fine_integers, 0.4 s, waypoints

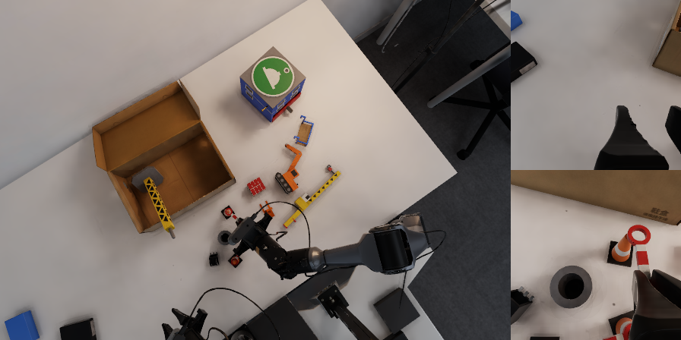R 296 99 83, 65 17 -74, 25 -97 0, 8. L 189 373 208, 72 32 -62, 40 -92 -2, 35. Camera 270 65 1088, 13 -9 -99, -56 -83 0
29569,9895,8333,-28271,-3652,-10942,811,18870,37317,20803,-26107,-5330,-12653,3523

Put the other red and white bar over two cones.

30175,10687,7893,-27932,-3513,-11681,0,18886,37257,20791,-26138,-5259,-12622,3580
